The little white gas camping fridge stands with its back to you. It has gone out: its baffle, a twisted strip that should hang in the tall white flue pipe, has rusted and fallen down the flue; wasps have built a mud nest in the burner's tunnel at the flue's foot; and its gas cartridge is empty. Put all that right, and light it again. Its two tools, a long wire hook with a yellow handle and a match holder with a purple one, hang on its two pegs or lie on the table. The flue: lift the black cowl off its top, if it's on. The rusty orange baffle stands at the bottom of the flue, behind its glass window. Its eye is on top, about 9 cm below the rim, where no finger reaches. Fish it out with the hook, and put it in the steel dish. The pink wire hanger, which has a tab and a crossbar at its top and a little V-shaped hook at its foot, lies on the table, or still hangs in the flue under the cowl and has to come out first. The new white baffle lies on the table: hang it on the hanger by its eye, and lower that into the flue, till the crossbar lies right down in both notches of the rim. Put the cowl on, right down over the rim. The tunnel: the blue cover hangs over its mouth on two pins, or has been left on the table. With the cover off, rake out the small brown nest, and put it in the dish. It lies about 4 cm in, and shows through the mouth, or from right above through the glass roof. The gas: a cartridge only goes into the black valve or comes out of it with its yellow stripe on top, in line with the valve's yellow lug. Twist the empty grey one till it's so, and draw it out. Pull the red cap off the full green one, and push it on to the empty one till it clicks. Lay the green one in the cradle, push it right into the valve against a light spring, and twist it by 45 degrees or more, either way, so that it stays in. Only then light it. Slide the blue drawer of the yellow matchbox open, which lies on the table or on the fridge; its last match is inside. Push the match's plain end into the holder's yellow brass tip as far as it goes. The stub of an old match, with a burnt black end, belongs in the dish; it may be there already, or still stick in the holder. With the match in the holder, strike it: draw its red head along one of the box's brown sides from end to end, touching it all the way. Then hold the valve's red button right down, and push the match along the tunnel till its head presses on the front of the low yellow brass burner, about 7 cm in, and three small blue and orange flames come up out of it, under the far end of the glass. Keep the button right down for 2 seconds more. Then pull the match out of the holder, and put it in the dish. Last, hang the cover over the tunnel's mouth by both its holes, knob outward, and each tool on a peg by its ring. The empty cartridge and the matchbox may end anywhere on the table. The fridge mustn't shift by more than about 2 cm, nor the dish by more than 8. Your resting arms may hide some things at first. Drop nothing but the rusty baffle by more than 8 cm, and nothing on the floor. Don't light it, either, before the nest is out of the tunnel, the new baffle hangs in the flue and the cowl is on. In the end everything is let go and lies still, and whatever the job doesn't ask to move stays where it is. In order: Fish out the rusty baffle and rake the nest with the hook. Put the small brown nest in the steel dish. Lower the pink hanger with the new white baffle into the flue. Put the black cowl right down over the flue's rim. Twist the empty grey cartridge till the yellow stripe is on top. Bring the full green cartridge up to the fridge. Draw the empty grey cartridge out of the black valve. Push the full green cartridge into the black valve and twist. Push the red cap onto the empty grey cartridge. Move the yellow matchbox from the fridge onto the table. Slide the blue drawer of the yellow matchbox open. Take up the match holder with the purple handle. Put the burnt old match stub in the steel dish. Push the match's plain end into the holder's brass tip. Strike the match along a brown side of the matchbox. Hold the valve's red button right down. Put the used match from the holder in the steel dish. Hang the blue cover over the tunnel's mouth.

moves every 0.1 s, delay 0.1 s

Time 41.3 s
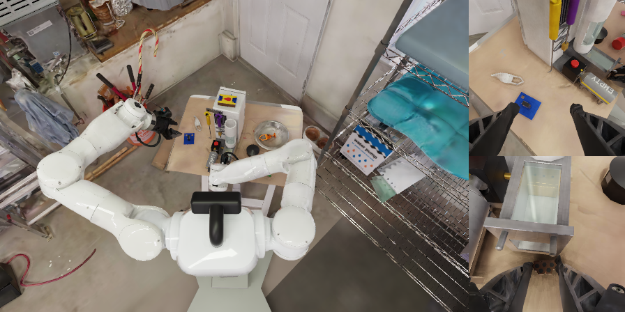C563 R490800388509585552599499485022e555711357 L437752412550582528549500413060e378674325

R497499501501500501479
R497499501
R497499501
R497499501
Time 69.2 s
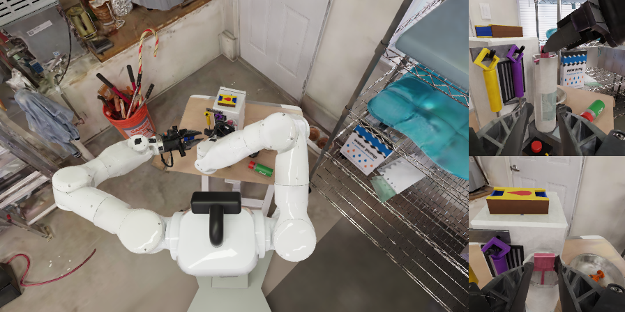C563 R495741415528545585596494472021e534659352 L463753404593518532533500405031e374698325

hold
hold
hold
hold
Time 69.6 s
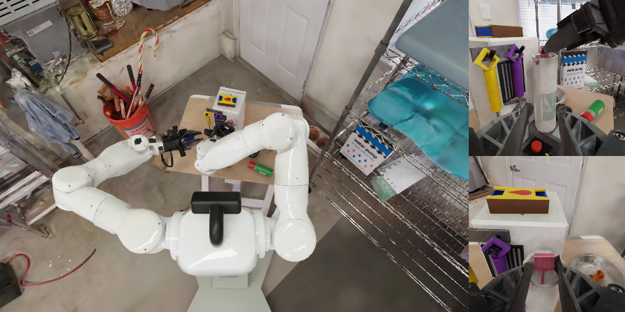C563 R494741415528544585596494472021e534659352 L463753404593518532533500405031e374698325

hold
hold
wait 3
R500500500500500500514
R500500500500500500510
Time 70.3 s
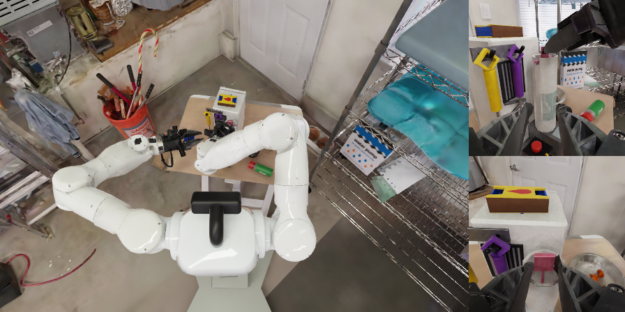C563 R495741415528545585596494472021e534659352 L463753404593518532533500405031e374698325

R500500500500500500508
hold
hold
hold
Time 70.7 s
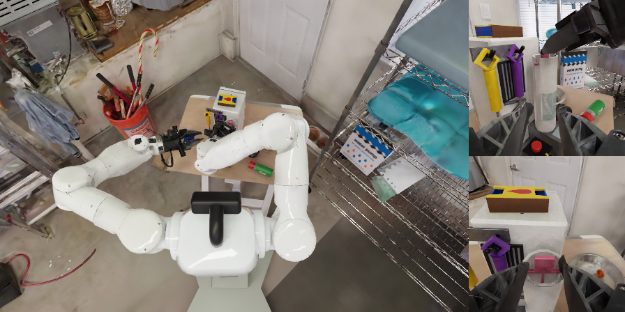C563 R495741415528545585596494472031e534659352 L463753404593518532533500405031e374698325

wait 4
R498493492
R495486484
R496486476499499500505
R499490471499498501505e494476484
R512514471496497502522e500485490
